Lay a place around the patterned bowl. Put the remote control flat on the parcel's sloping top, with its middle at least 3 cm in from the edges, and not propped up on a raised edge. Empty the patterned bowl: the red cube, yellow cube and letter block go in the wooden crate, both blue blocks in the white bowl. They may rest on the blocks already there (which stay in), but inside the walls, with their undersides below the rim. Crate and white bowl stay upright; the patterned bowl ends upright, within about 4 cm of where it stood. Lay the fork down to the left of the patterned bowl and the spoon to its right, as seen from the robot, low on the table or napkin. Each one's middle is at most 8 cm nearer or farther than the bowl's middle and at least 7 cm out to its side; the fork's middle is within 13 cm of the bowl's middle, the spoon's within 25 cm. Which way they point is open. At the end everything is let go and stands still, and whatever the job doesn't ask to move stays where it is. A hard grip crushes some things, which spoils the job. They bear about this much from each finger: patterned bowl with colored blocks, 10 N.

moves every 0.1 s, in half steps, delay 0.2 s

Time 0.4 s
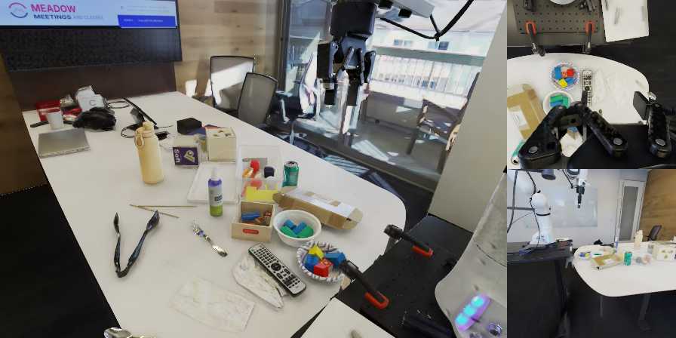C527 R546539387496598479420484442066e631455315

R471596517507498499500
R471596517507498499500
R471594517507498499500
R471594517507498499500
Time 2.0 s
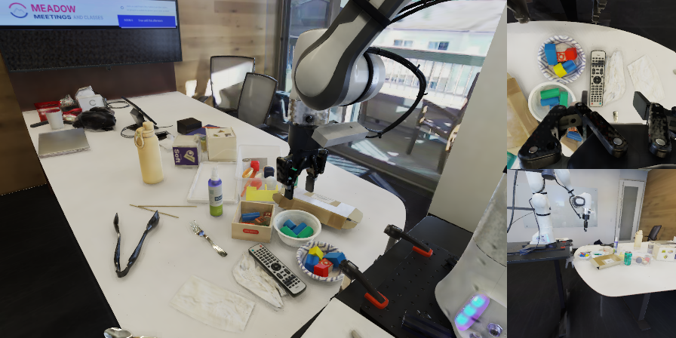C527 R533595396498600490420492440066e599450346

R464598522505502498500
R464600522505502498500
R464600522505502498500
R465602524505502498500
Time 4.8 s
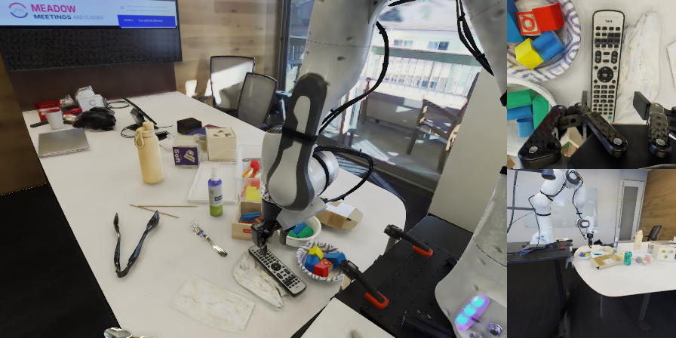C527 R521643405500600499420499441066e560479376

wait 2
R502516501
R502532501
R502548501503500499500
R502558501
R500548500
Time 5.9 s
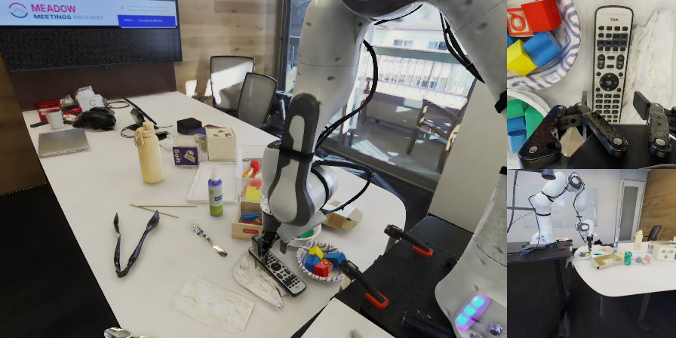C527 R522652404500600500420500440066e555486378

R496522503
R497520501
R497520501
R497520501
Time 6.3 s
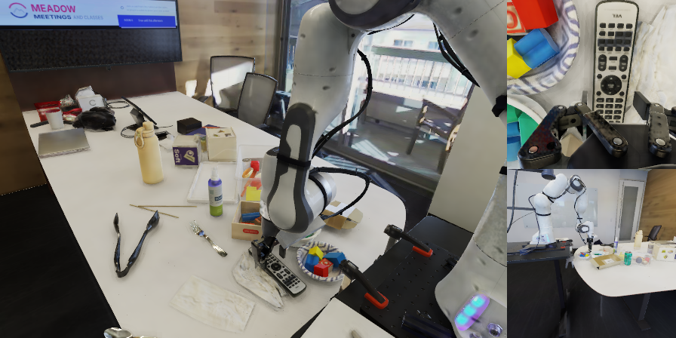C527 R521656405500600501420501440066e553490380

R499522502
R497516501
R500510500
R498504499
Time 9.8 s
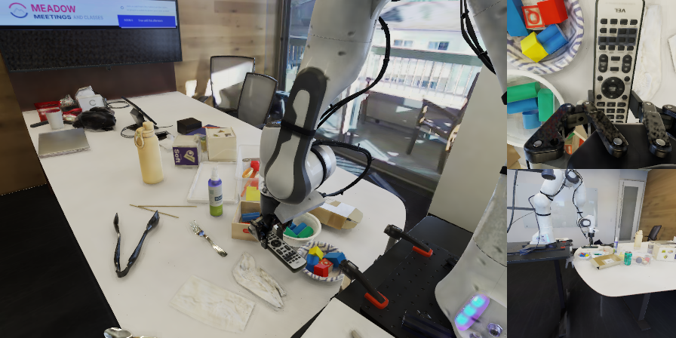C527 R521639408500600500419500442051e562476375

R561412548500488504490
R568434556496484507490
R569450558495484509490
R567470562495484509490
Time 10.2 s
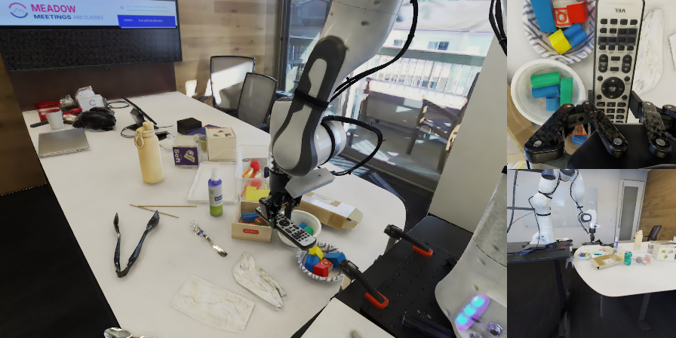C527 R527627415499600499420499440051e572468374

R562486562495484509490
R556496561496486507490
R547502565496486507490
R542508571496488507490
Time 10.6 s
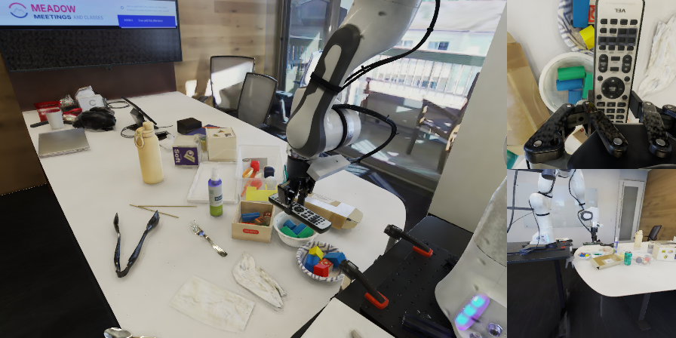C527 R538624426496600497425495434051e582466379

R537516576496488507490
R535522579494488508490
R533526580494488508490
R532528582494488508490
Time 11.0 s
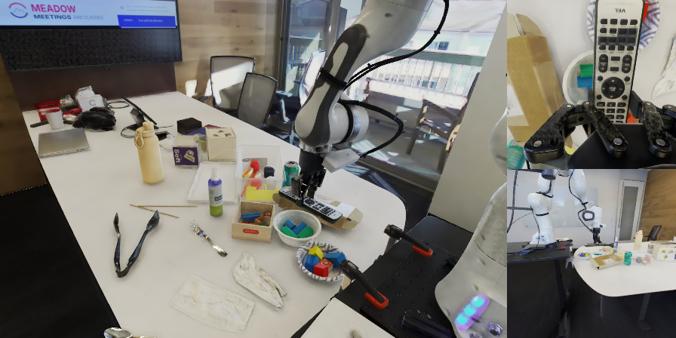C527 R547625436494600495429492430051e588468385

R528530585496488507490
R525530585496490507490
R523532586496490507490
R523532586496490507490
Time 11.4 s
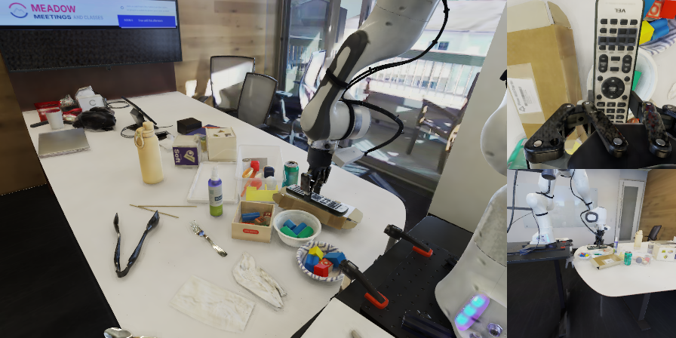C527 R554628448492599491433488427051e593472392

R524534589496490507490
R525536590497490505490
R524536587497490505490
R513530566498492504490
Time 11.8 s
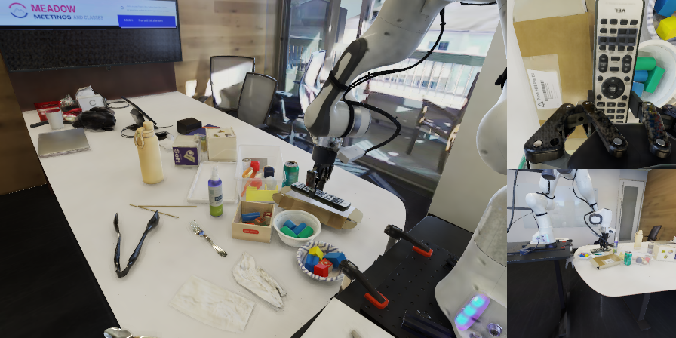C527 R560632460490599489436485425051e596479399

R511530557498490504490
R508528549498490504490
R509526548498490504490
R509522543498490504490
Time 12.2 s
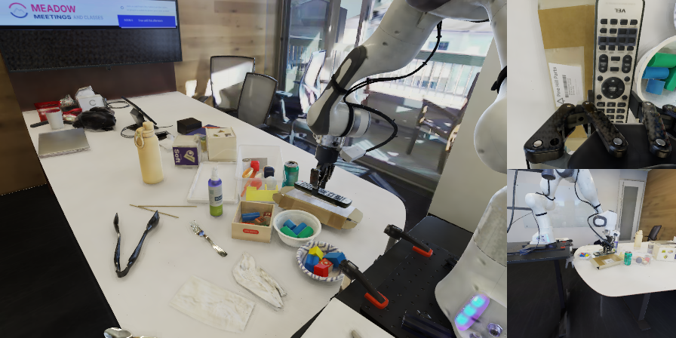C527 R564637469488598487438483423051e599485404

R503526533498492504490
R500526522499492502490
R494526515499494502490
R493526510500494500490
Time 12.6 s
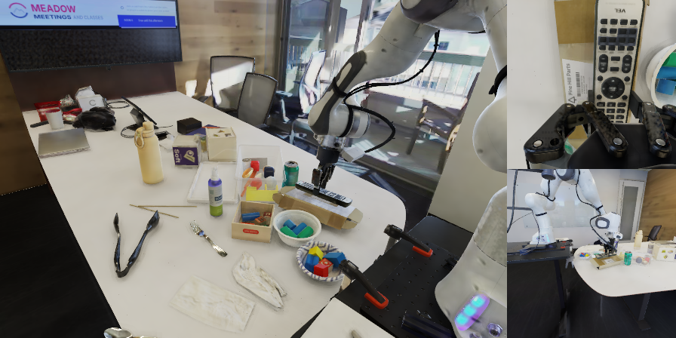C527 R566640474487598486441481422051e601490408

R493524510
R495522509500494500490
R497518510500494500490
R497514510502494501490
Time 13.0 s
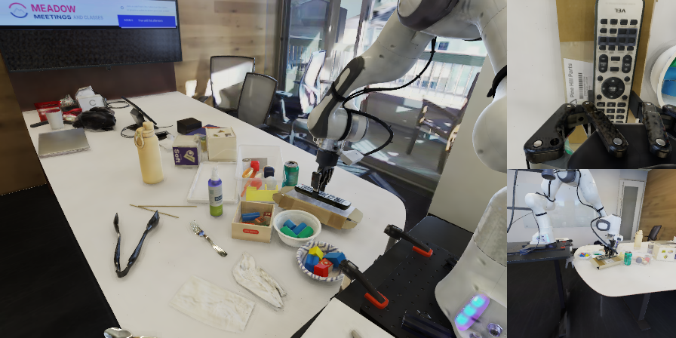C527 R566643474486598485441479422051e601493409

R498508508
R498504508
R496502507
R496500507
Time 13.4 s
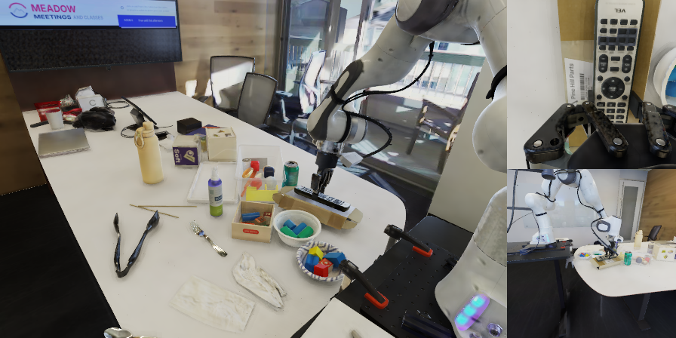C527 R566645475486598484442479421051e601495410

R497502505
R497502505
R498502504
R499502502501498498514
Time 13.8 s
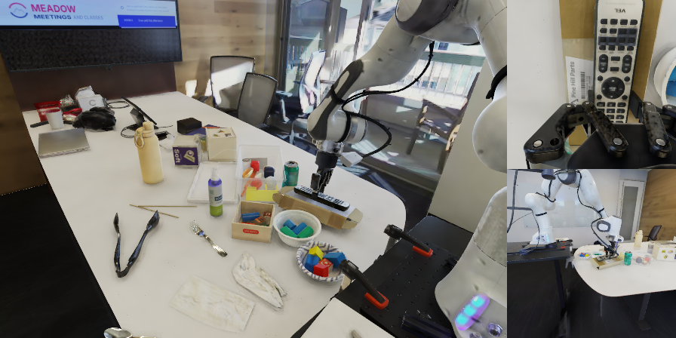C527 R565645475486598484443479421051e601495410

R500502500501500498512
R500500500501500498512
R500500500501500498505
hold
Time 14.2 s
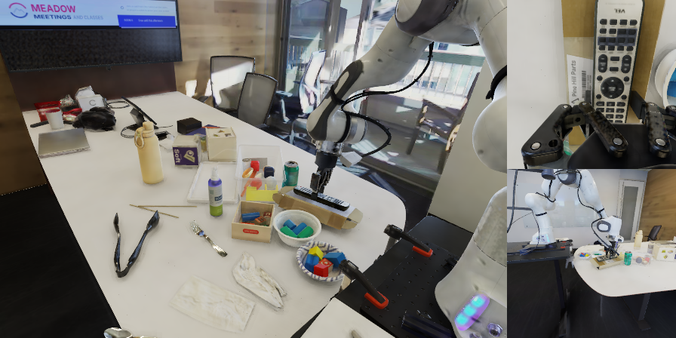C527 R565645476486598485444480420060e601495411

hold
hold
hold
hold
R504502500
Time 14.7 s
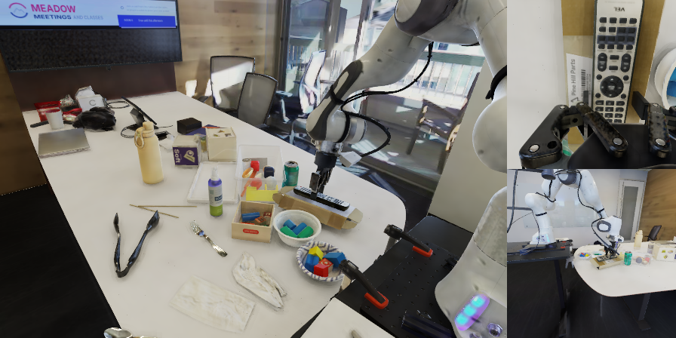C527 R565645476486598485444480420062e601495410

R504500500
hold
hold
hold
hold
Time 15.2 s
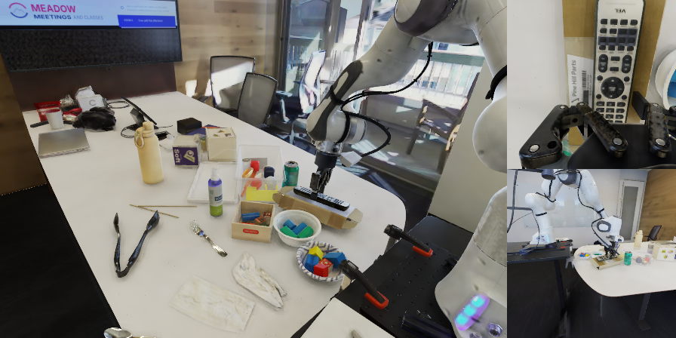C527 R565645476487598485444480420062e600495410

R500476500
R501454503
R489436487500498500484
R475422469500494500484
R457428439498492499487
R446438418498490499500
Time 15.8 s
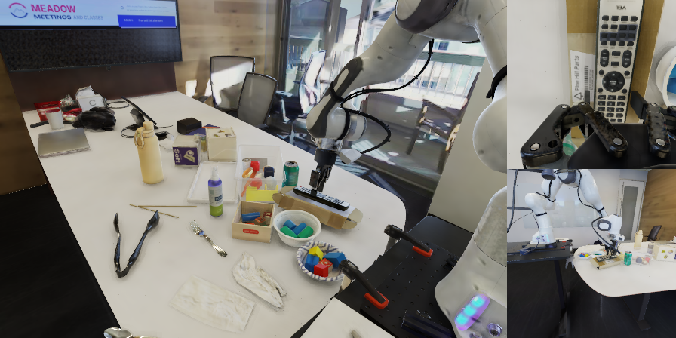C527 R564641477487598487444482419049e599492409

R440454408497490496500
R440464408499490497500
R441474410501490498500
R443478414503492499500
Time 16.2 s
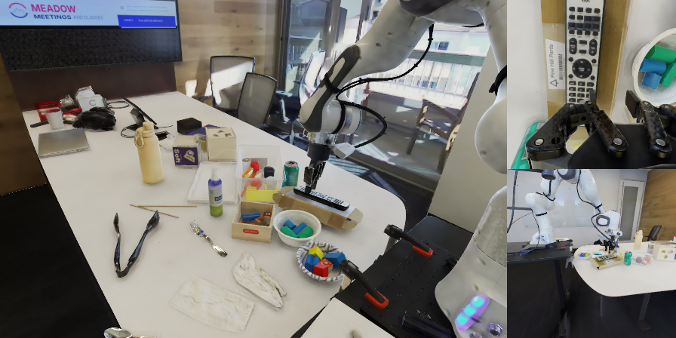C527 R556635469488598486448482417046e596486405

R445482415503492499500
R446482418503492499500
R443482419503490499500
R442480420503490499500
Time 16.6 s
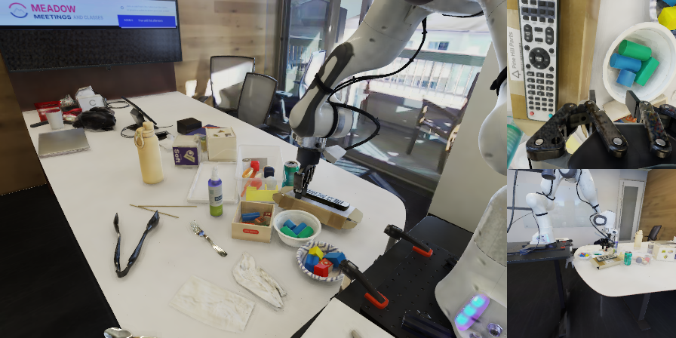C527 R546634458490599486451483414046e591482401

R442482420504490497500
R443482423504490497500
R443484423504490497500
R443484423504490500500
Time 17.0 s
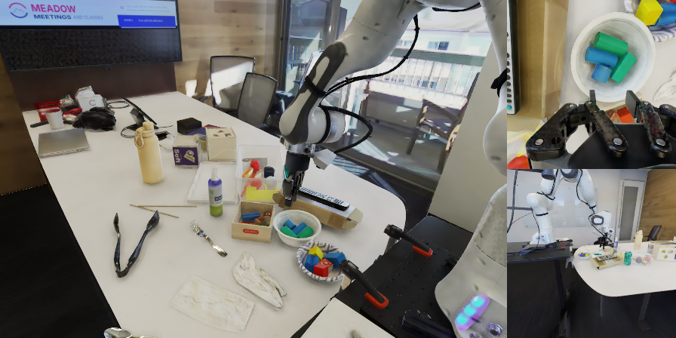C527 R536634447492599487455484412046e586480397

R445484424504490500500
R445486424503490499500
R445486424503490499500
R444486426503490499500
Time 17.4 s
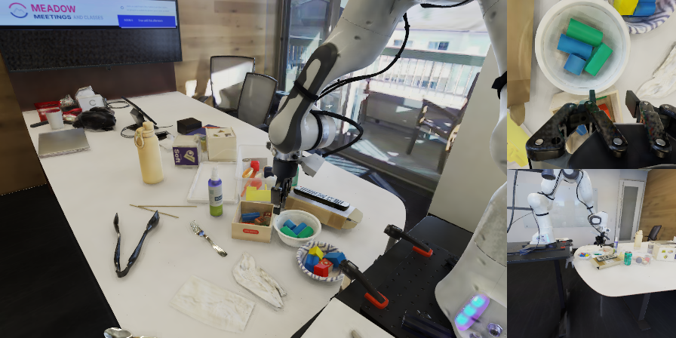C527 R526634436493599488460486409046e580479393

R444488426504490497500
R444488426504490497500
R445490428505490498500
R446492431505490498500
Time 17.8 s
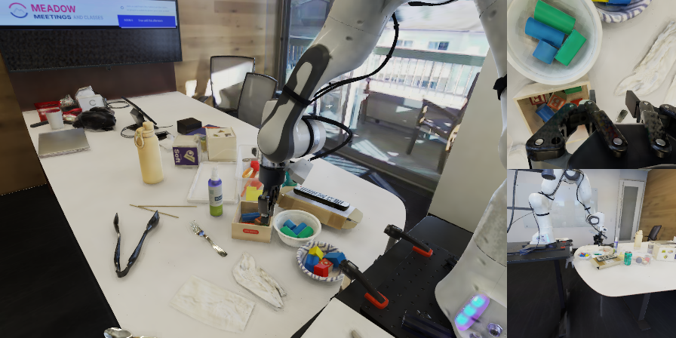C527 R516634425495599489465487407046e574478389

R447494432505490498500
R448494435504490497500
R447498436503490499500
R445500437504490500500
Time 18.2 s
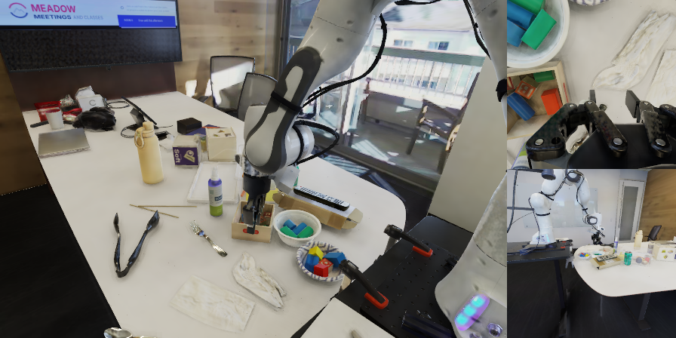C527 R506634414496599490470489405046e568478384

R441502440504492500500
R439506439505492498500
R437510440504490497500
R434514441503490499500
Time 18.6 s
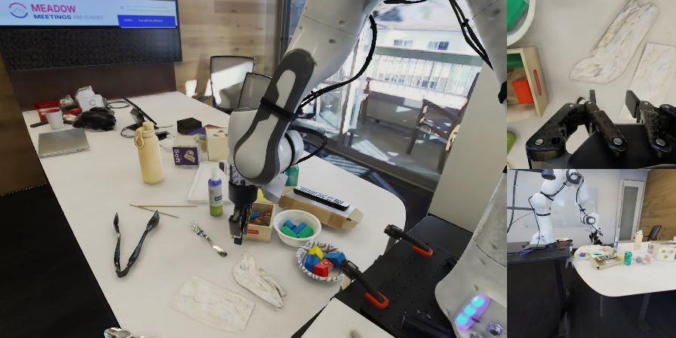C527 R497634403497600492475491404046e562478379

R433516443503490499500
R435520443503490499500
R434520445504490497500
R433520443504492497500
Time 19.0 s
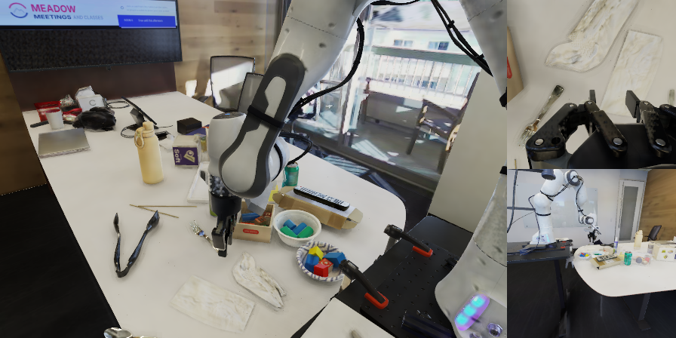C527 R488634392497600493480493402046e557480373

R433522443502492496500
R434522441502490496500
R435522443503490495500
R435522443503490495500
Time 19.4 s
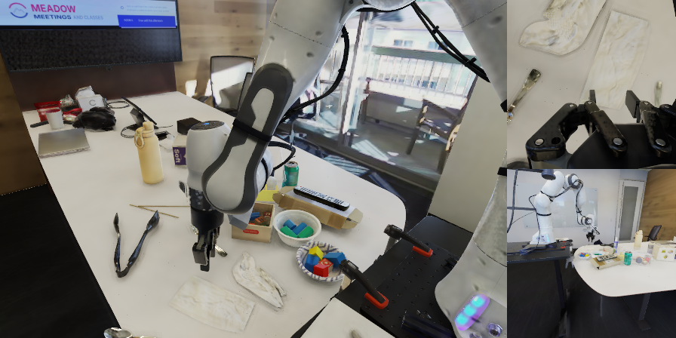C527 R478636382496600495484494401046e551483368

R435524443503490495500
R435524443503490495500
R435526443504492493500
R435526443504492493500
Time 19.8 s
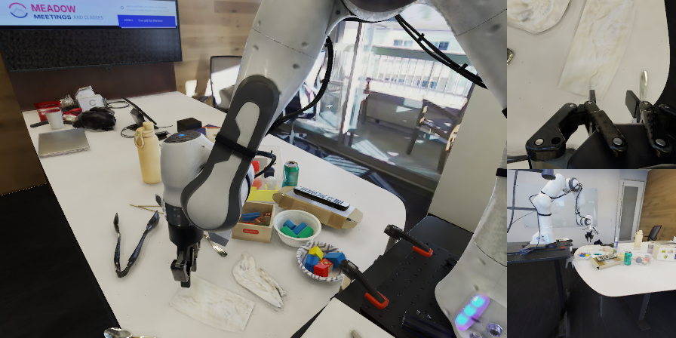C527 R468638372496600496490496401046e545487362

R433526443503492495500
R434526445503490495500
R453524464503494495500
R458522472503494495500
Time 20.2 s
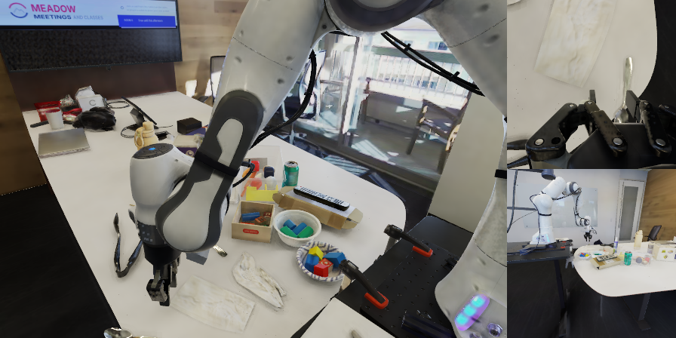C527 R458640361497600498495498400046e540491357

R463520476503496495500
R465518477501496494500
R470516480501496494500
R473516483501496494500
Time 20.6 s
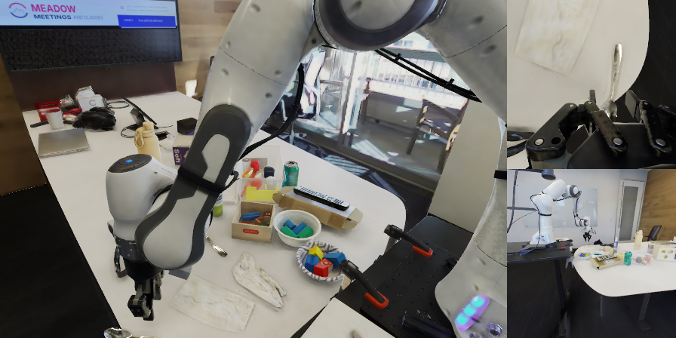C527 R452642355497600499498499400046e537496353

R478514486501498494500
R481514488
R485512490502498496500
R486512493
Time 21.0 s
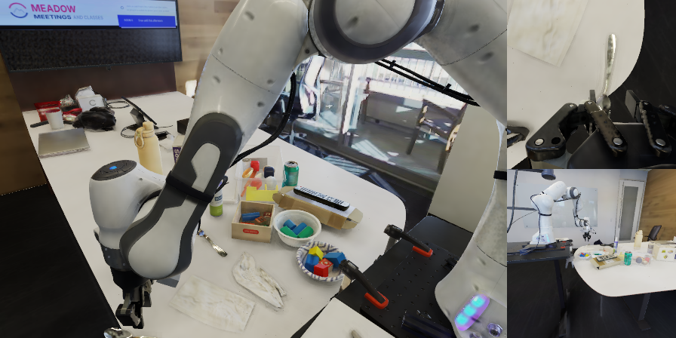C527 R448643351498600499500499400046e535499351

R489512492
R488512494
R493510496501498494500
R496508500501500494500
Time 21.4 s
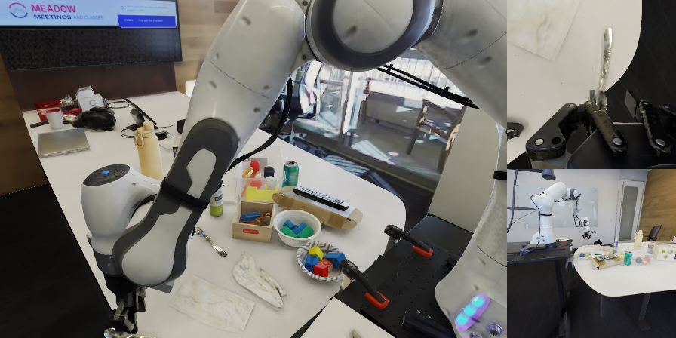C527 R446644349497600500501500400046e534501350

R500508504501500494500
R501508507
R502508505
R502506505
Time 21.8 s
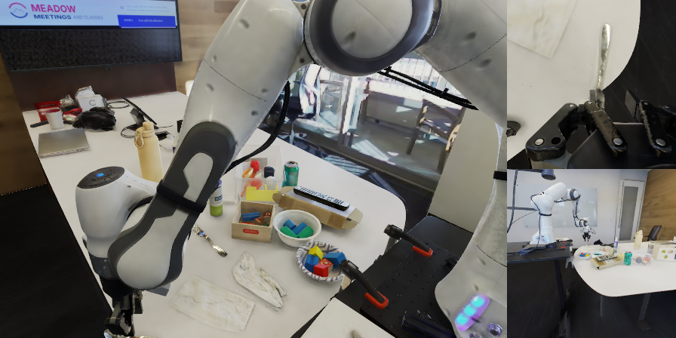C527 R445644348498600500501500400046e534502349

R501506503
R501504503
hold
hold
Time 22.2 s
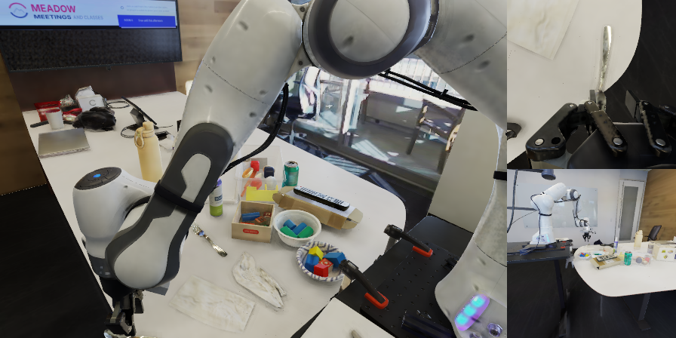C527 R445645349500600500501500400046e534502349

hold
hold
hold
R503514504500504500484
R503528506500508500484
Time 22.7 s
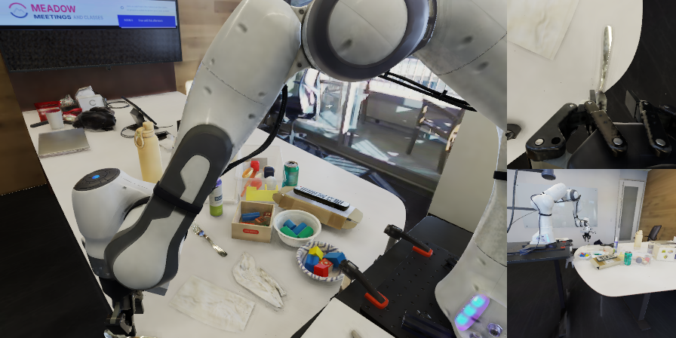C527 R445645349500600500501500400046e533503349

R504546509500512500487
R503556511499512502500
R499546506498510504500
R492542503498506504500
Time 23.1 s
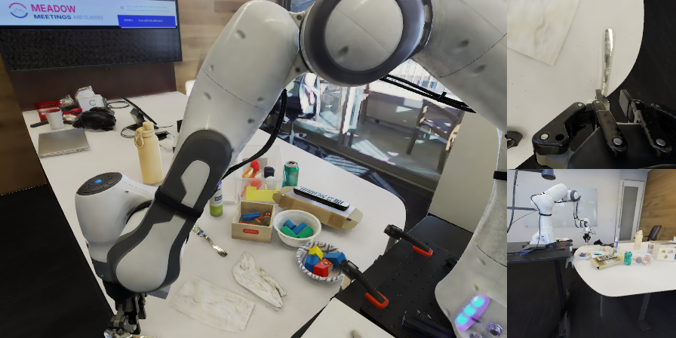C527 R446648350502600501497501400030e533505349

R488536498499504506500
R486532497499502506500
R488526498499502506500
R488524498
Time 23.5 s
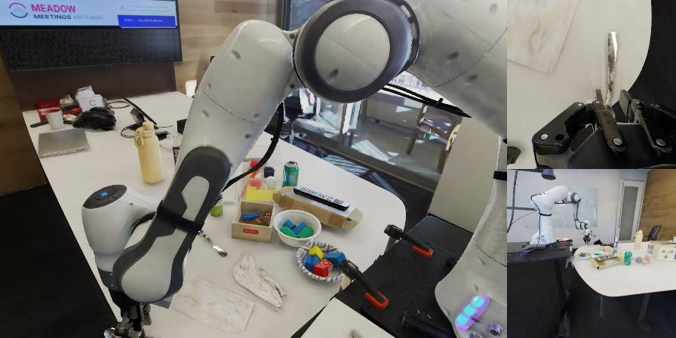C527 R447655351503600500494501400030e532509350

R488522498
R488522498
R488522498
R489524499
